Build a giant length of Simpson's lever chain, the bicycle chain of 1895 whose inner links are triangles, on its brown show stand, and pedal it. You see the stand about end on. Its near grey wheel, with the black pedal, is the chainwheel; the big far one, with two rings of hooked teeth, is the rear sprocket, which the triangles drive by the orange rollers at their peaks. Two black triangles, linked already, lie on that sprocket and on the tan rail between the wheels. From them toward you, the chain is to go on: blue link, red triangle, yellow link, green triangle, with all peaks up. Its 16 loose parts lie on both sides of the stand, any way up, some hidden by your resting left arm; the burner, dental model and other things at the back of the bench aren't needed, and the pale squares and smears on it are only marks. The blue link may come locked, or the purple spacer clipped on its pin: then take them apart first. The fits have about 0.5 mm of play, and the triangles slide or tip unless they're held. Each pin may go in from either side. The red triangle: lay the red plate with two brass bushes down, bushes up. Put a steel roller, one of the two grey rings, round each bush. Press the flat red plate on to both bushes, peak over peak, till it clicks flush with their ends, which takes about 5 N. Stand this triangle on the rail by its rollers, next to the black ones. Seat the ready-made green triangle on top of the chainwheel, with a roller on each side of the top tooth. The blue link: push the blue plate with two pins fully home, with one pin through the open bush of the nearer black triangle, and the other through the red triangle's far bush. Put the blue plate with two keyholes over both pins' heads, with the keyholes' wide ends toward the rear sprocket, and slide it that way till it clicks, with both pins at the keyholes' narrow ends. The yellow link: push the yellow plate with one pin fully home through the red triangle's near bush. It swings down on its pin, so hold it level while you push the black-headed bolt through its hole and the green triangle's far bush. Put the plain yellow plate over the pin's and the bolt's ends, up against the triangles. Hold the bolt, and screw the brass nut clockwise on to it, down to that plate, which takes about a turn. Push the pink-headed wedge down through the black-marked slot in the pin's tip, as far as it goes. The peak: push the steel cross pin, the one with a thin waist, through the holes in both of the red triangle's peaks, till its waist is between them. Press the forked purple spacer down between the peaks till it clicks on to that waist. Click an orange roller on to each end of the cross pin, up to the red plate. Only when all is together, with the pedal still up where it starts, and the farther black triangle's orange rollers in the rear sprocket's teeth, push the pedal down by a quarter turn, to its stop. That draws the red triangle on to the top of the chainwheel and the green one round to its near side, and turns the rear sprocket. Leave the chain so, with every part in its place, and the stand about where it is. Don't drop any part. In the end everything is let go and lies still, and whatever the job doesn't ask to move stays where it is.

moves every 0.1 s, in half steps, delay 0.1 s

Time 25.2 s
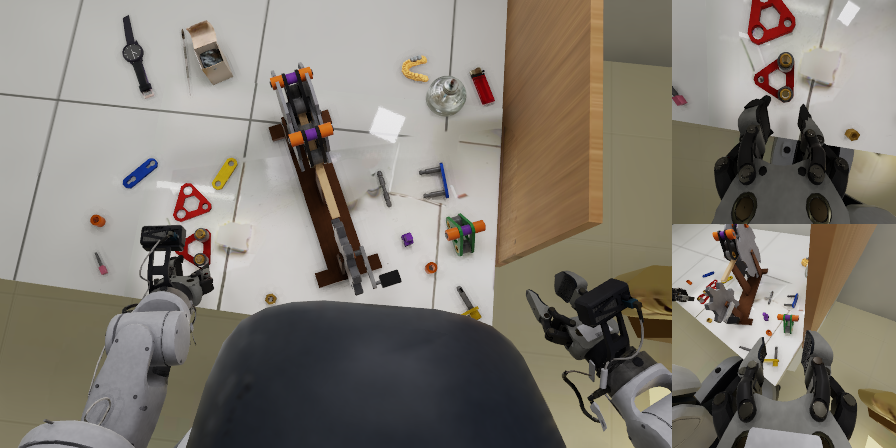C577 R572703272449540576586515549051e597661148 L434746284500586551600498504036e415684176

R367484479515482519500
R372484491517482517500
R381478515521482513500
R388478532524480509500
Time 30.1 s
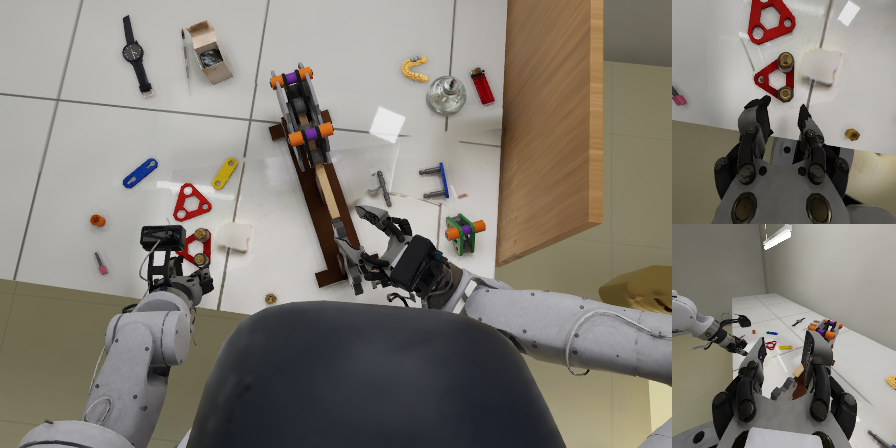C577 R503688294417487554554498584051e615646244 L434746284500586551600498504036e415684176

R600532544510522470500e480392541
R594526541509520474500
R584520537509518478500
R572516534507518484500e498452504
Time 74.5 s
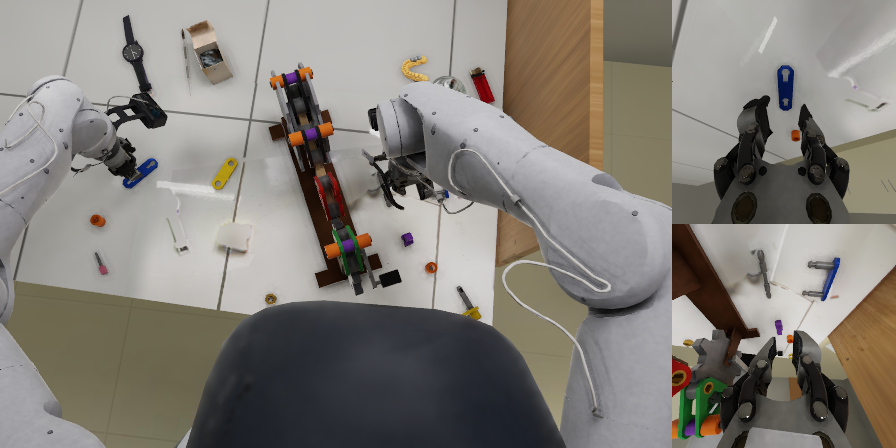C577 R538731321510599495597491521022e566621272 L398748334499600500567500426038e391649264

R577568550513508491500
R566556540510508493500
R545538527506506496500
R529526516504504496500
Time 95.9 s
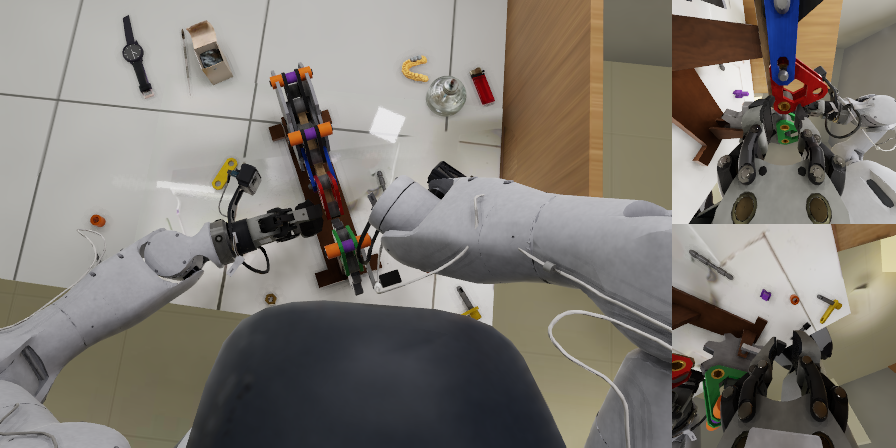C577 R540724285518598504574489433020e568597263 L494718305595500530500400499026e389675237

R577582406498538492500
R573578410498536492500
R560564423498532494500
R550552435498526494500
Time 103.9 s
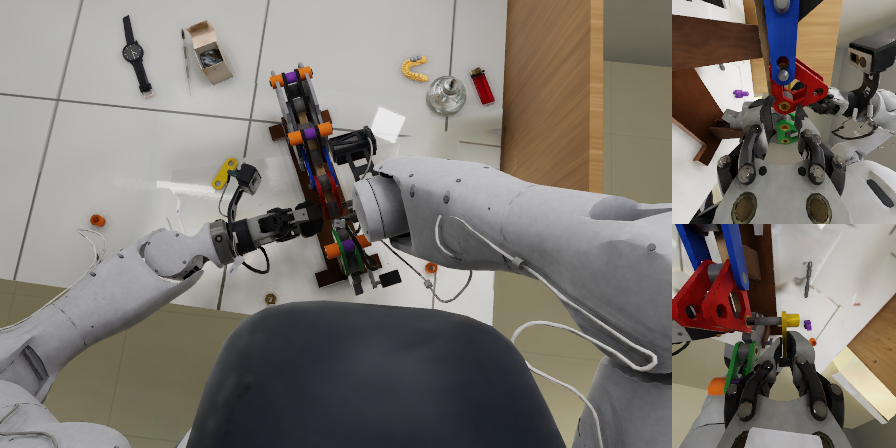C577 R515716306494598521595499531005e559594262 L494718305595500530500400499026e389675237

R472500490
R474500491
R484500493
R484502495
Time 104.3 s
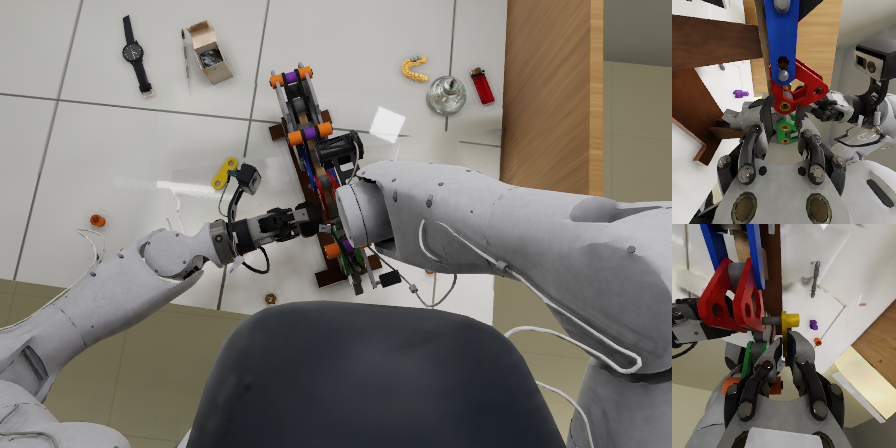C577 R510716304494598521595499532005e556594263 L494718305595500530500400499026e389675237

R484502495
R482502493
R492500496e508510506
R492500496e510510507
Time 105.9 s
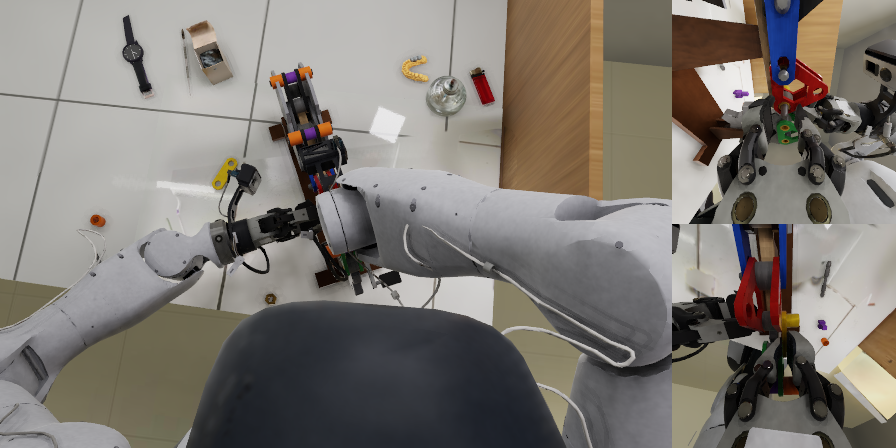C577 R505716302494598521595499532005e555596264 L494718305595500531500400499026e389675237

L504502498
L502500498500500500495
L502500498500500500495
L502500498500500500490
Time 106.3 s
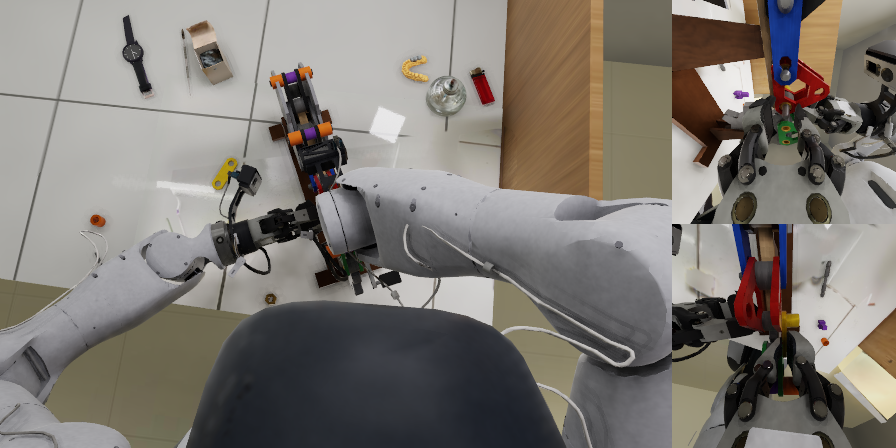C577 R505716302494598521595499532005e555596264 L495718305595500531500400499022e389676237

L502500498500500500490
L502500498500500500491
L500500500500500500493
L500500500500500500494
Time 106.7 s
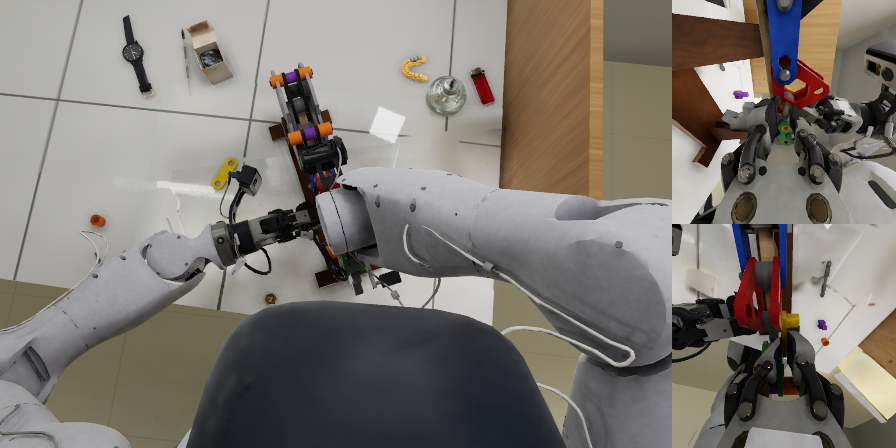C577 R505717302494598521595499532005e555596264 L495718304595500531500400499011e389676237

L500500500500500500495
L500500500500500500495
L500500500500500500495
L500500500500500500505
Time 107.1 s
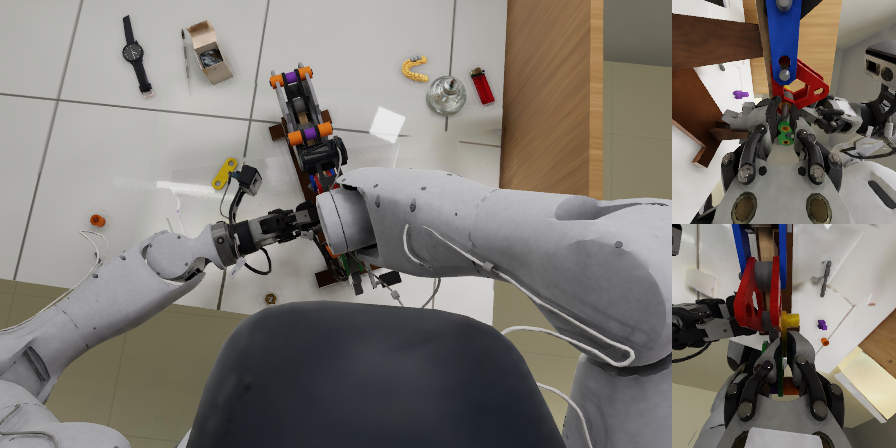C577 R505717302494598521595499532005e555596264 L495718304595500531500400499011e389676237

hold
hold
hold
R500498500500500498514
R500498500500500498508
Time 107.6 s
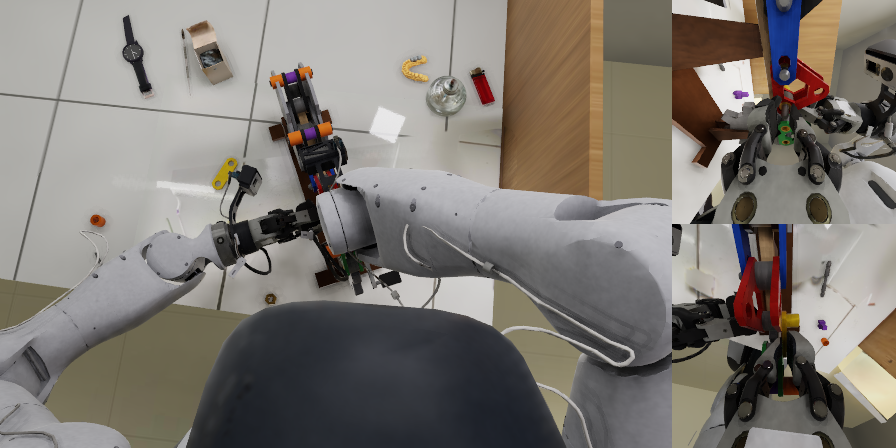C577 R505717302494598520595499532007e555596264 L495718304595500531500400499011e389676237

R500500500500500500505
hold
hold
hold
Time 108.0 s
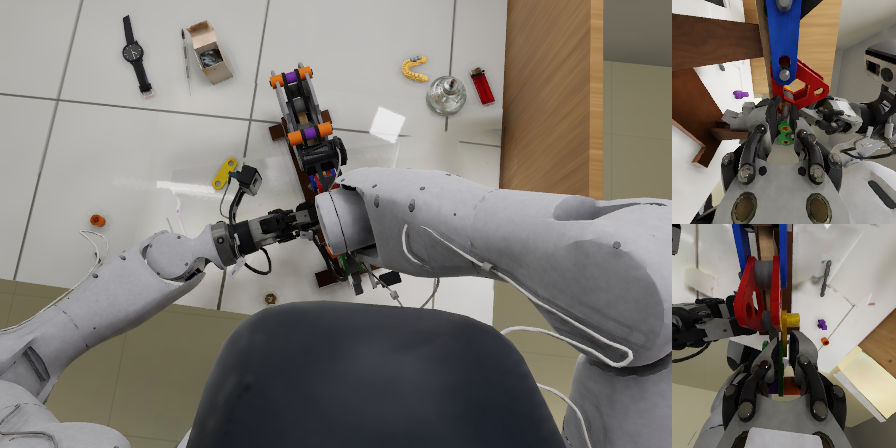C577 R505717302494598520595499532013e555596263 L495718304595500531500400499011e389676237

R500486498
R500472494
R502458492
R503452490
R502448492
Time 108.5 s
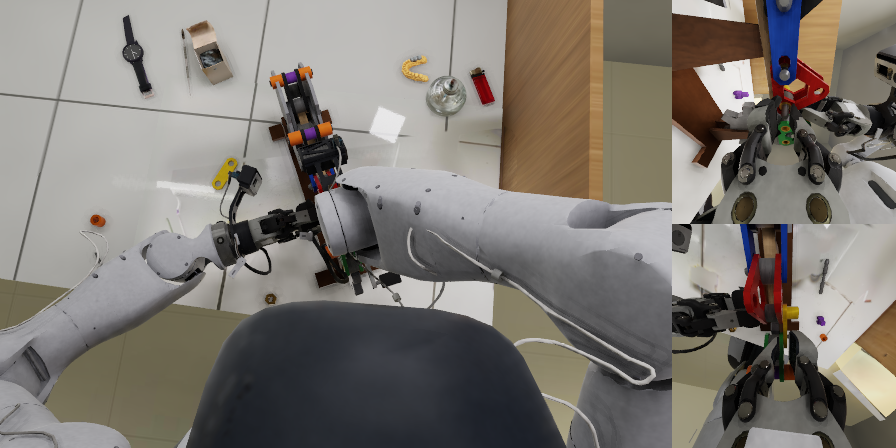C577 R505710300494598520595499532013e557592261 L495718304595500531500400499011e389676237

R502448492
R502458494
R502466494e519484487
R502482496e514494495
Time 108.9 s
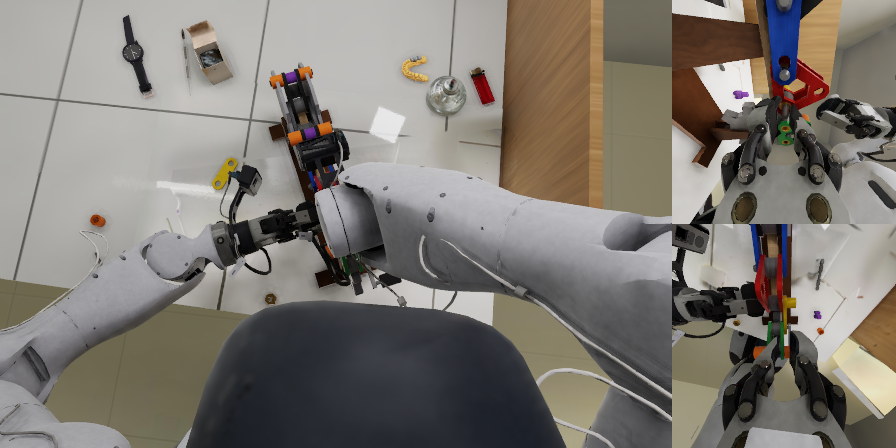C577 R506701299495598520595499532013e559587257 L495718304595500531500400499011e389676237

R500494500
hold
hold
R510492493502492502521
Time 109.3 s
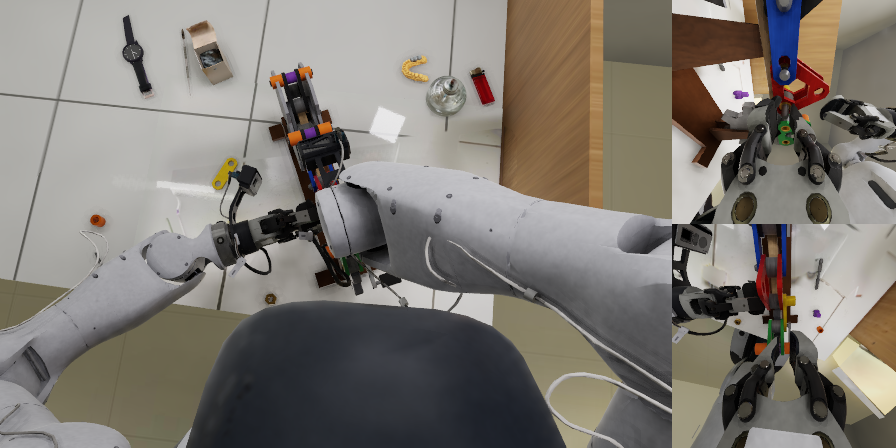C577 R505701299494598520595499532013e561586256 L495718304595500531500400499011e389676237

R519484485502484504521
R531482480504476506513
R539484474506470508500
R552512465505462510500
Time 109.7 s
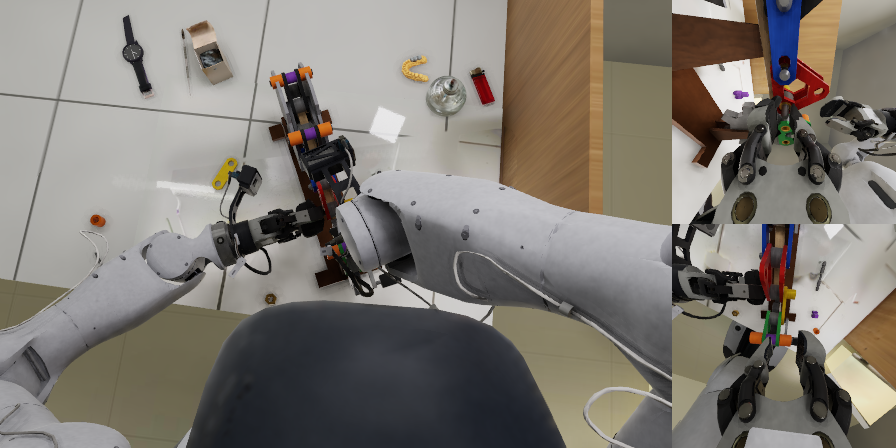C577 R510698295486597521587502548033e568583253 L495718304595500531500400499011e389676237

R558536459507456512500
R569566448505450512500
R573582444505446514500
R578598438505446514500
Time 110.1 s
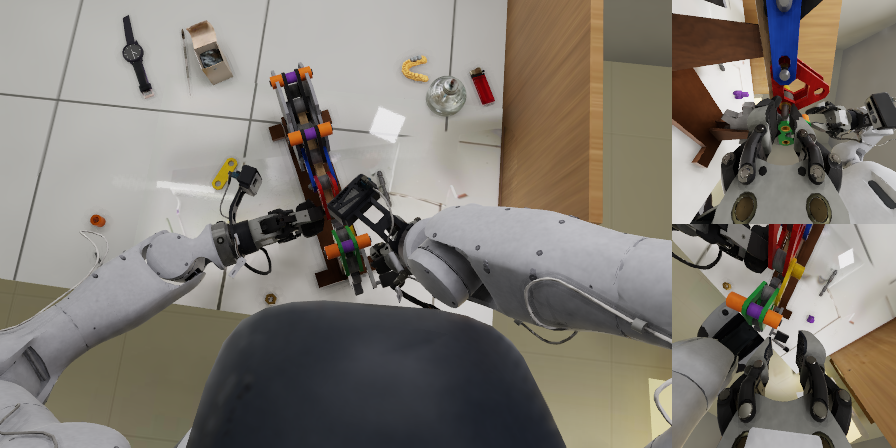C577 R521708287468593520561505579033e580586252 L495718304595500531500400499011e389676237

R578604436503448514500
R576608434501446514500
R575608440503446514500
R575604442503450512500
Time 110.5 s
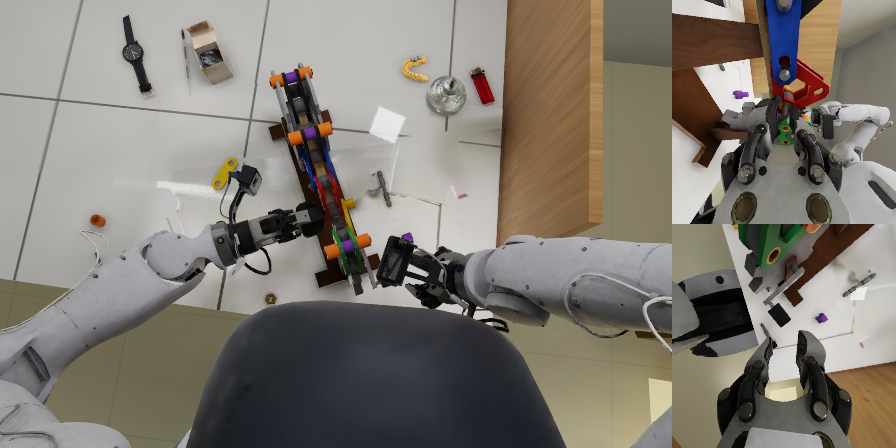C577 R535728275452587508522504597033e587598257 L495718304595500531500400499011e389676237

R571600444503452512500
R559584453503460510500
R550572463504468506500
R531546476502478504500
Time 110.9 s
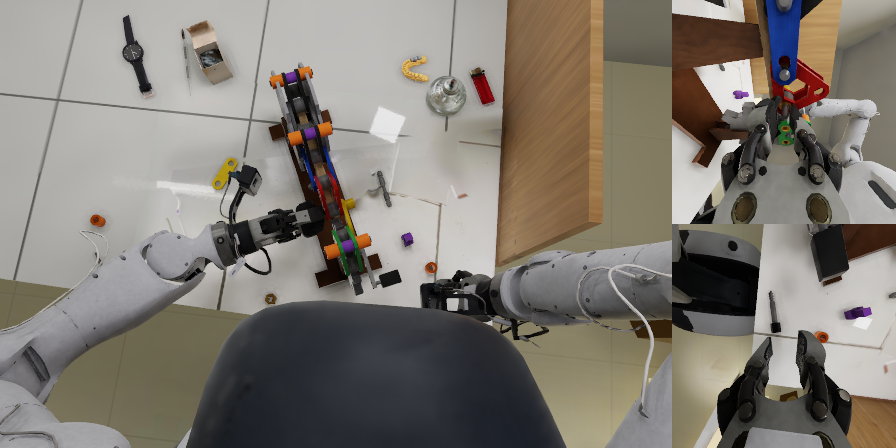C577 R546744266444583495491500600033e591612263 L495718304595500531500400499011e389676237

R521530483500488502500
R508514492500494502500e510516499
R504506494
hold
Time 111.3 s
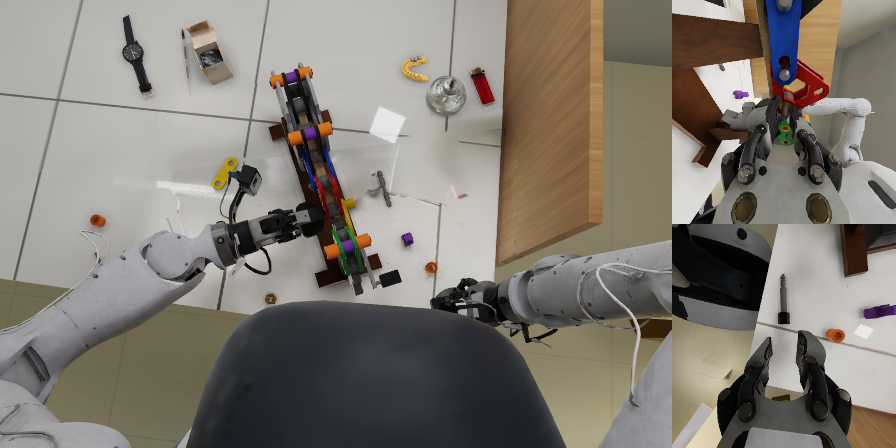C577 R549748264444582492485500599033e592617264 L495718304595500531500400499011e389676237

hold
hold
R492512498
R484524497
R478530495
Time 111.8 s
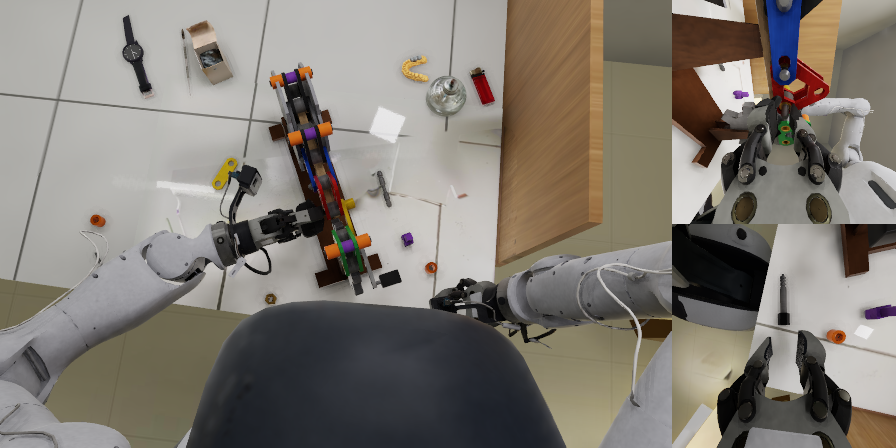C577 R548750264444582492485500599033e592619264 L495718304595500531500400499011e389676237

R478532495
R482526495
R486522495
R490514497
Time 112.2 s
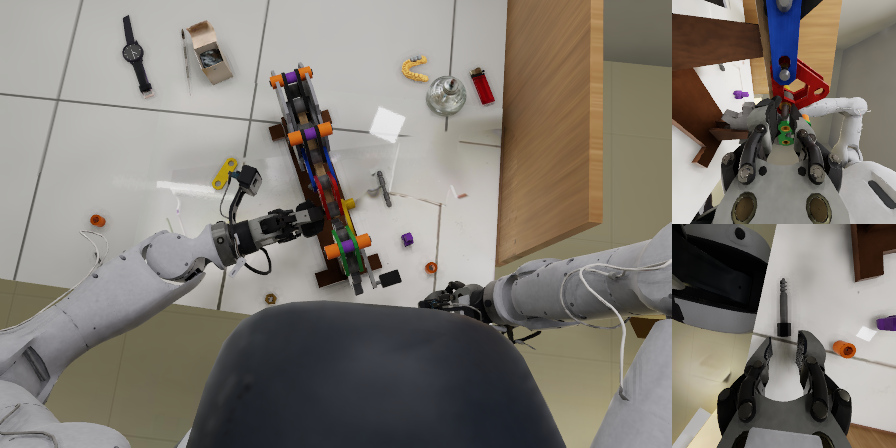C577 R544755264444582492485500599033e590624266 L495718304595500531500400499011e389676237

R492510498
R496504500
hold
R500500502500502500467
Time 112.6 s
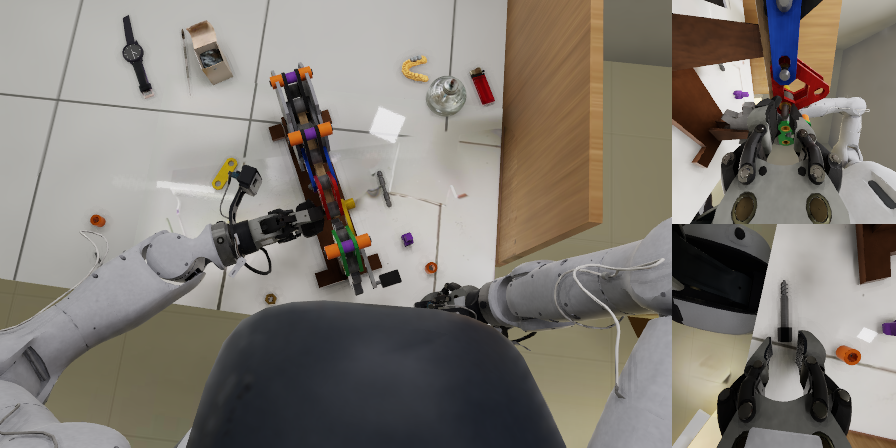C577 R543756263444582491485500599033e590626266 L495718304595500531500400499011e389676237

R500500502500502500467
R500500500500500500480
R500500500500500500483
R500500500500500500483
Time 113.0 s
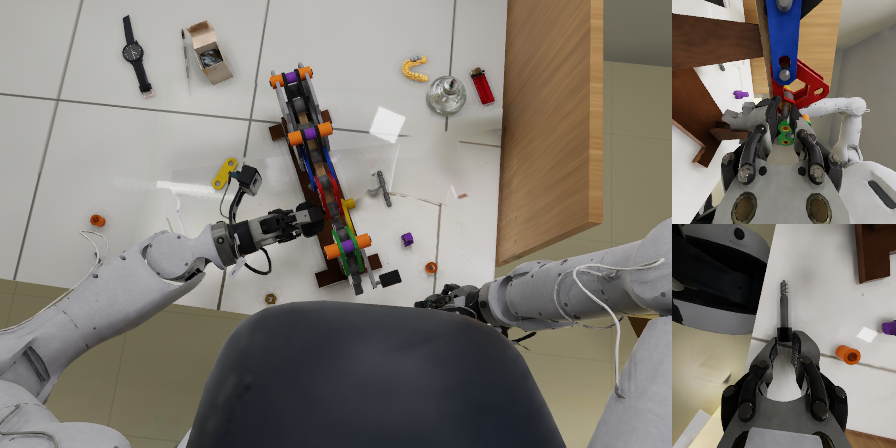C577 R543756263444582492486500599018e590624266 L495718304595500531500400499011e389676237

R500500500500500500483
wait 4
R502482500504502500490
R504464500506502502490
R510450503514504507490
R516444507522506509490
R528444504533512514490
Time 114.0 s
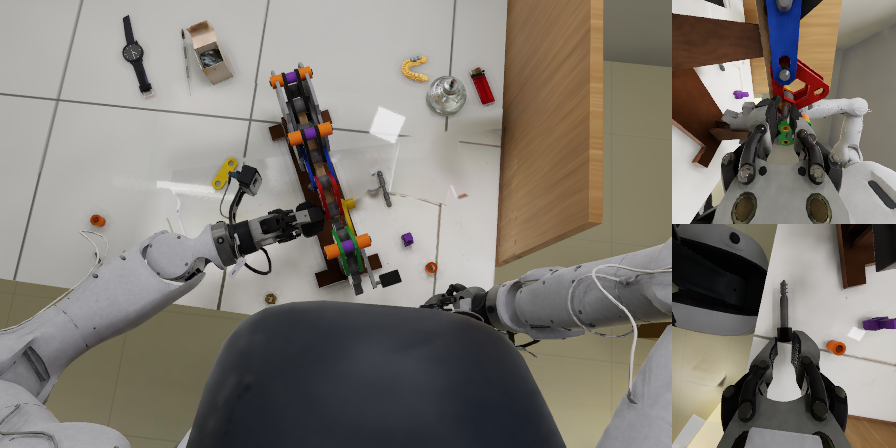C577 R545748264441580501488490599018e595620262 L495718304595500531500400499011e389676237

R536444508547516519490
R532448508549516521490
R523452513549512519490
R506456528553506517490
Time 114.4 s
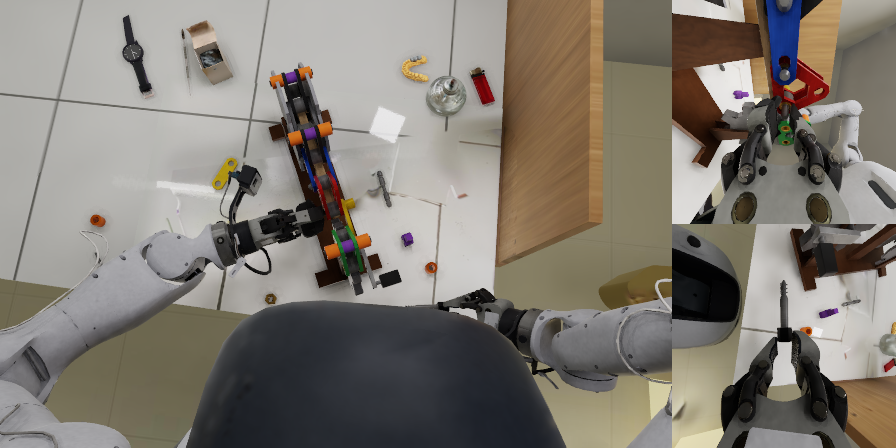C577 R550737268432565534500453588018e605619255 L495718304595500531500400499011e389676237

R494460536555502515490
R477464549555496511490
R465468560556492507490e529552478
R448470571558486505490e545562454
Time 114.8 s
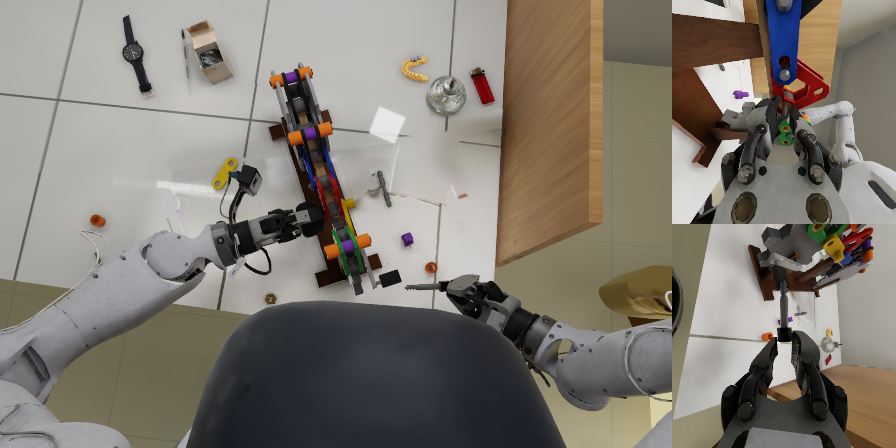C577 R545728277425541553501422562018e611627250 L495718304595500531500400499011e389676237

R449466583560490505490
R447468587560490503490
R443472583558486501490e507578482
R454478572548490501490
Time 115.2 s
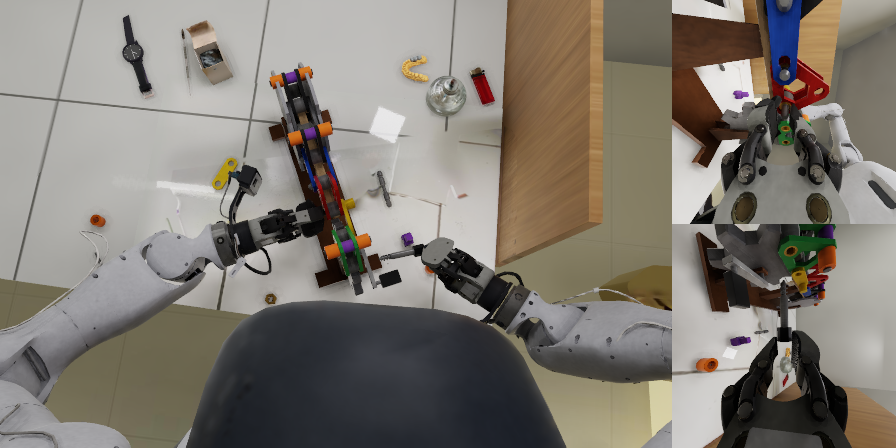C577 R533721294418515556498403523018e615640246 L495718304595500531500400499011e389676237

R465482560538494502490
R470490536526492501490
R483494525516496501490
R491498510506498500490
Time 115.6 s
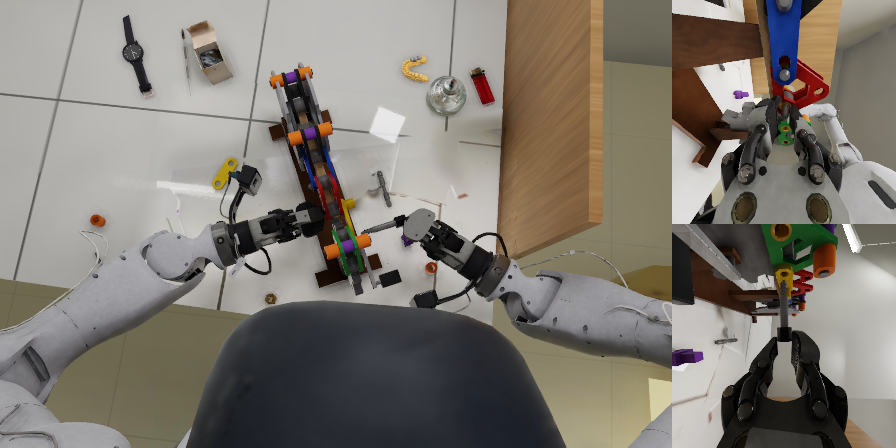C577 R528719303416503554499400503018e614649245 L495718304595500531500400499011e389676237

R496500502e505510490
Re507506490
hold
hold
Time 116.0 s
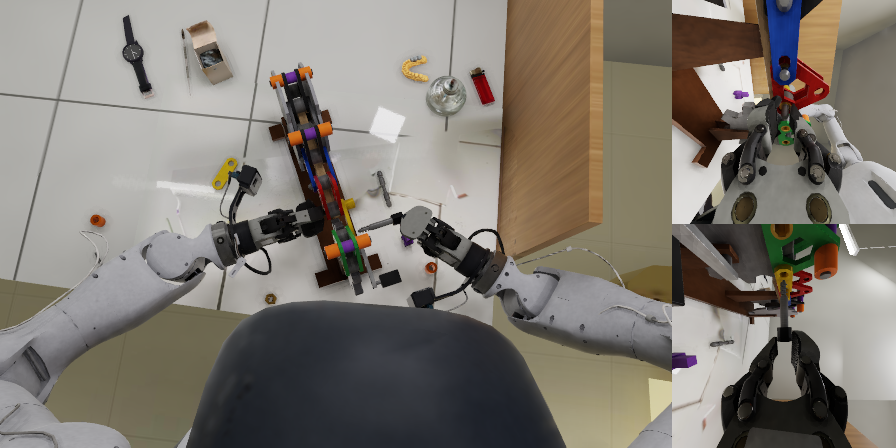C577 R527719303416502554499400503018e614650244 L495718304595500531500400499011e389676237

hold
R496498498
R492498496500502498490
R490498495e511514479
R490496495e514520473
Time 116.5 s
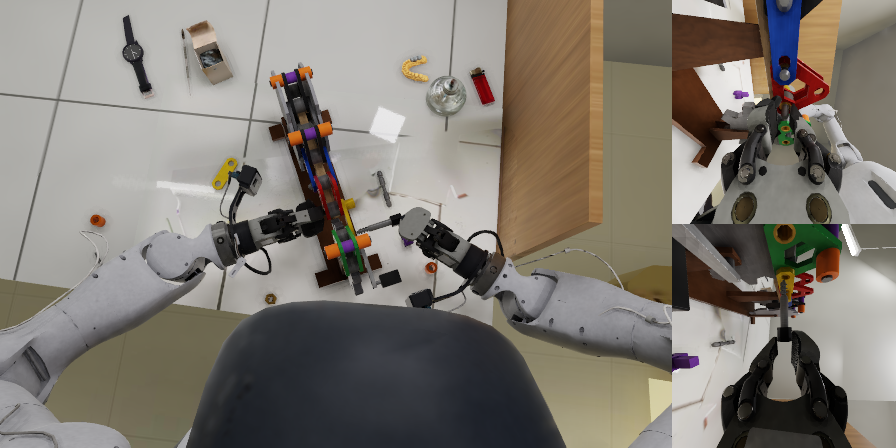C577 R526719302416503554497400502018e615651243 L495718304595500531500400499011e389676237

R496494498
R496492498
R494496502
R494500506e505520480
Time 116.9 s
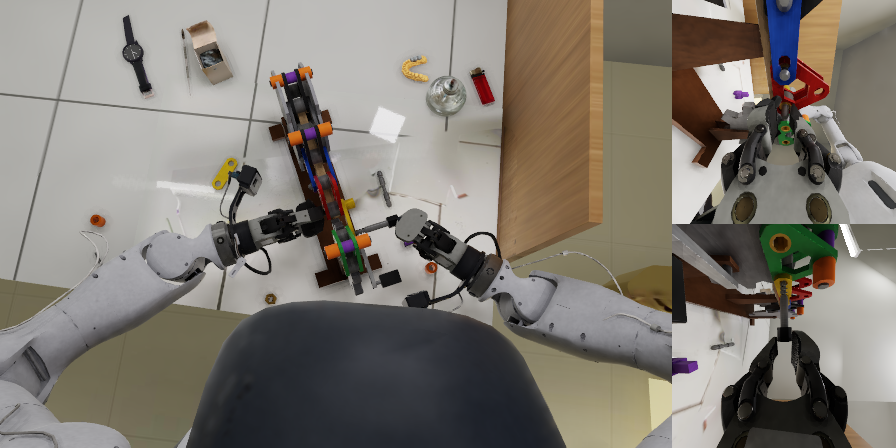C577 R525718302416503555498400503018e616653240 L495718304595500531500400499011e389676237

R494504506e505526476
R498506500
R500506498
R500506494
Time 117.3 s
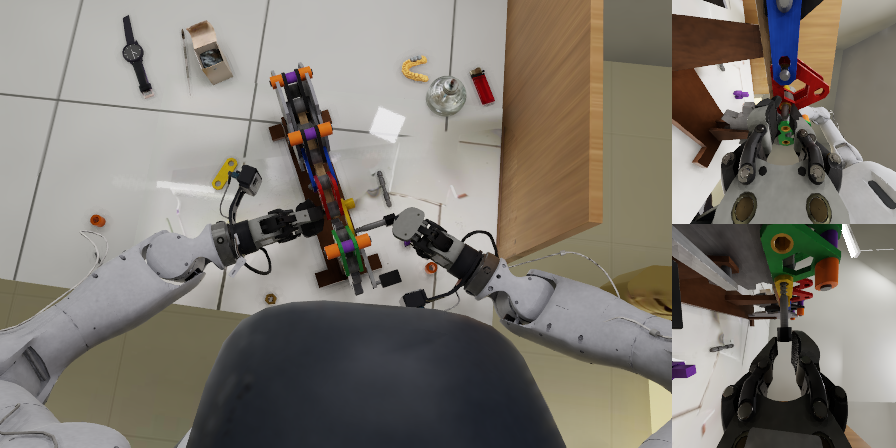C577 R524719302416503555498400502018e617656237 L495718305595500531500400499011e389676237

R498504492e507514478
R499500488e510516472
R499498490
R496496494
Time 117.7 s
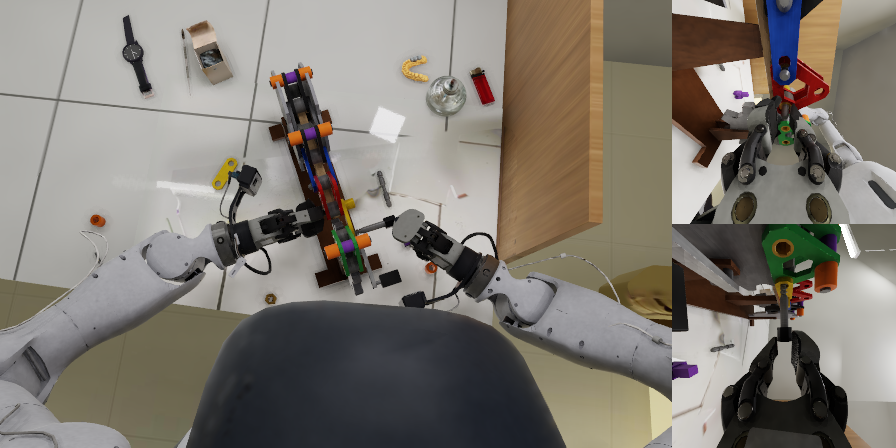C577 R524718301417503555498400502018e618658235 L495718304595500531500400499011e389676237

R494494498
R492494500
R490496503e501512490
R490498505e499516490
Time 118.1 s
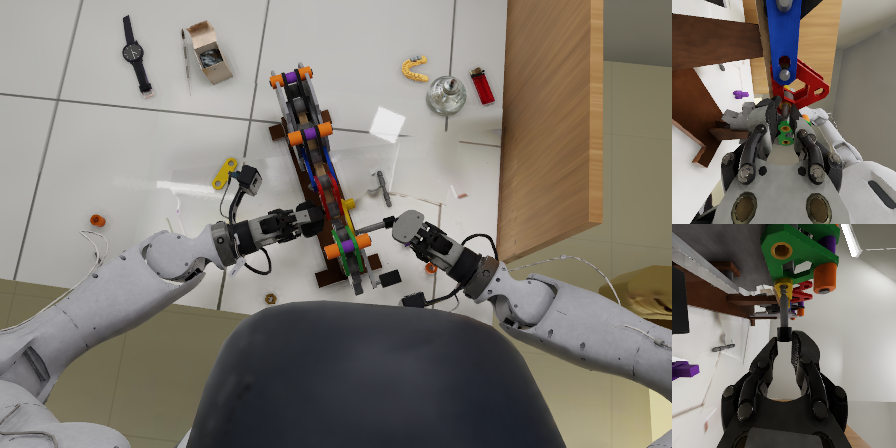C577 R523718301416503555497400503018e618658234 L495718304595500531500400499011e389676237

R496502504
R498506502
R498506498
R498506496
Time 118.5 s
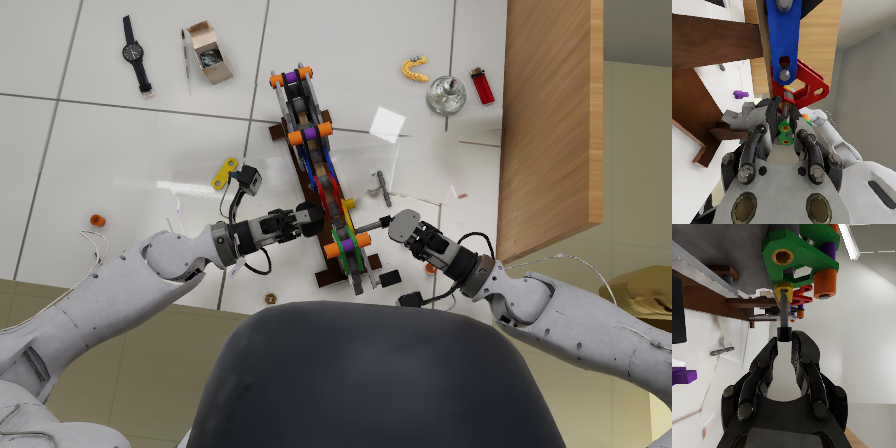C577 R522719301416502555498400502018e618660233 L495718304595500531500400499011e389676237

R498502496
R496498496e503510484
R498498498e503510484
hold
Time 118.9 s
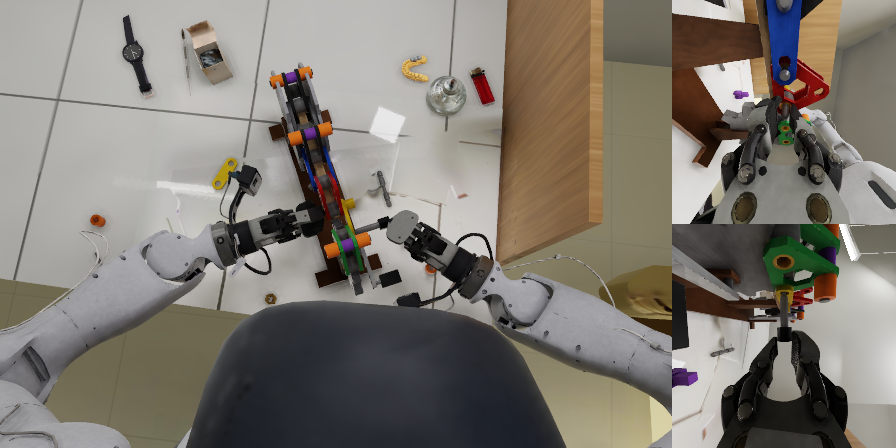C577 R522718301416503555498400502018e618661232 L495718304595500531500400499011e389676237

hold
hold
hold
R494500498
R488500497
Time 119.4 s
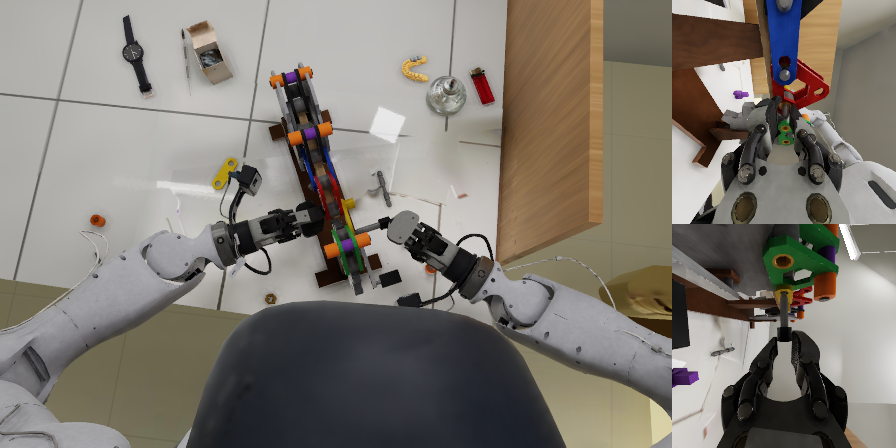C577 R522718301417503555498400502018e618661231 L495718304595500531500400499011e389676237

R490498497
R488498495
R488498497500498502490
R488498497
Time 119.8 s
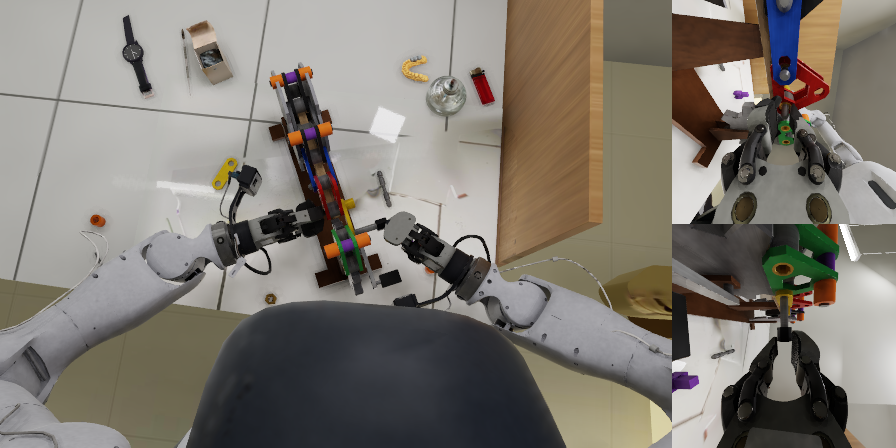C577 R520718300416503555498400503018e618662231 L495718304595500531500400499011e389676237

R492500498e498510492
Re501510490
hold
hold
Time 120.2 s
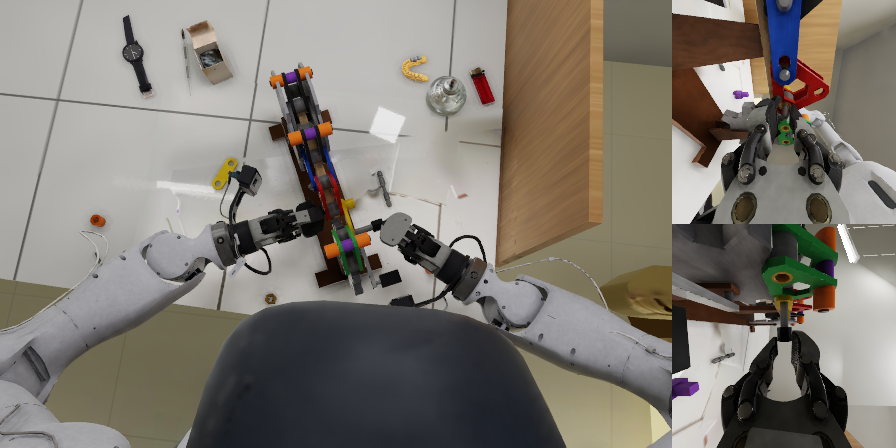C577 R519718300416502554499400503018e617663230 L495718304595500531500400499011e389676237

hold
hold
R490498497
R480498493
R474498491
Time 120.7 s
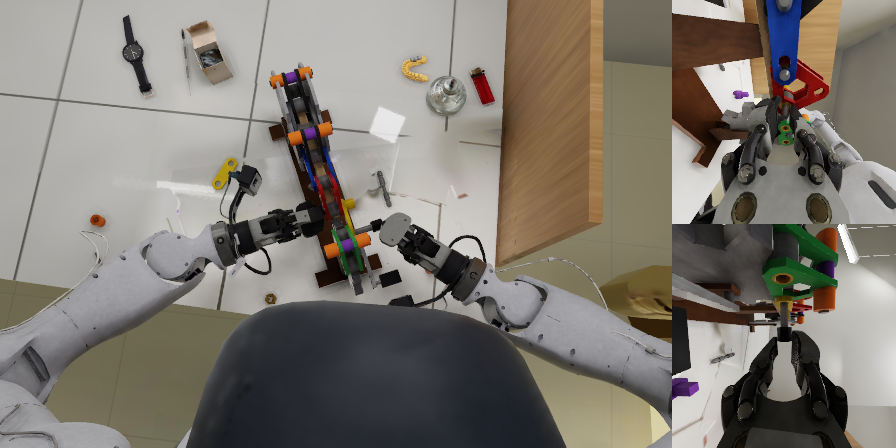C577 R518718300416503554498400502018e617663231 L495718304595500531500400499011e389676237

R474500493
R478500493
R486500495
R490498497
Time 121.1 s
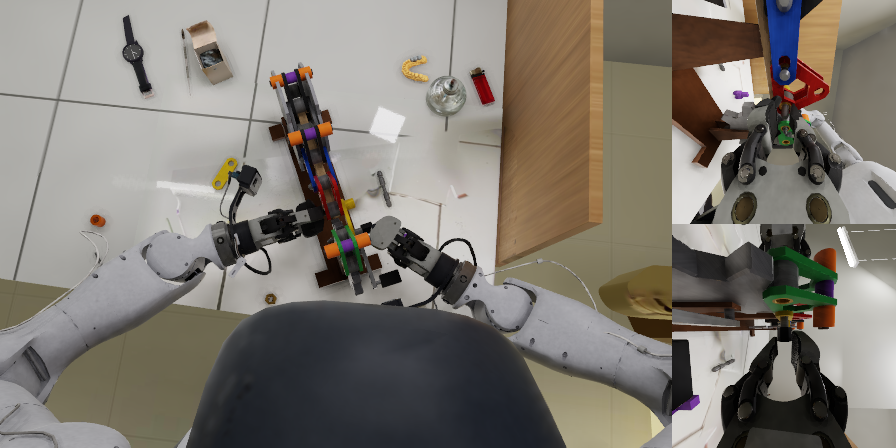C577 R514718298416502554499400502018e616665231 L495718304595500531500400499011e389676237

R488498497
R484500495e496512494
R484500495e496512494
R488498495
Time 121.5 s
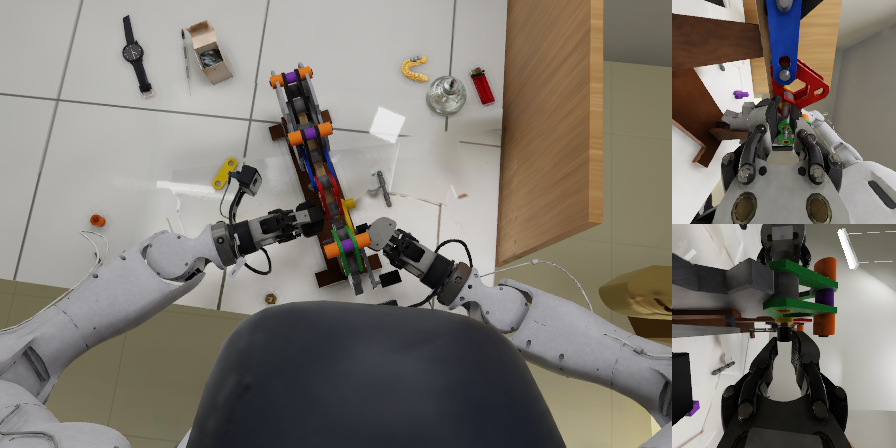C577 R512718298416502554499400502018e616666231 L495718304595500531500400499011e389676237

R494498498
hold
hold
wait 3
L500500500500500500514
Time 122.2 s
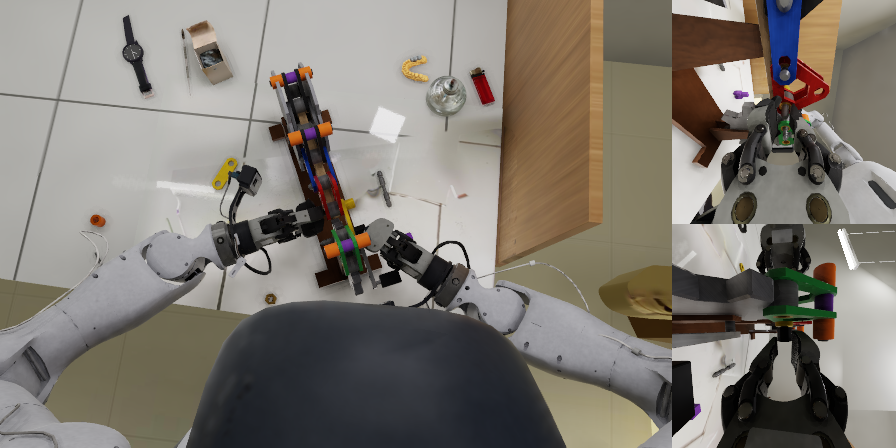C577 R511718298416503554499400503018e616666231 L495718304595500531500400499011e389676237

L500500500500500500512
L500500500500500500508
hold
hold
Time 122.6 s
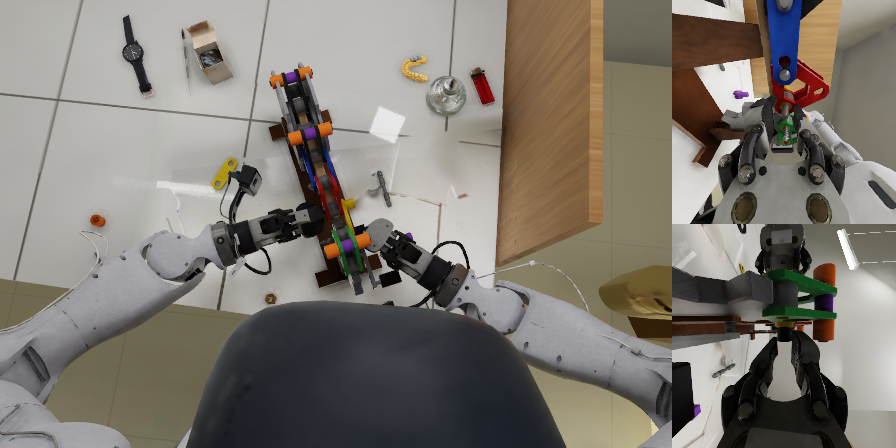C577 R511718297416502554499400503018e615666231 L495718304595500531500400499022e388675236

hold
L484500495
R500498500 L467500488
L455502487
L457500488
L474500495
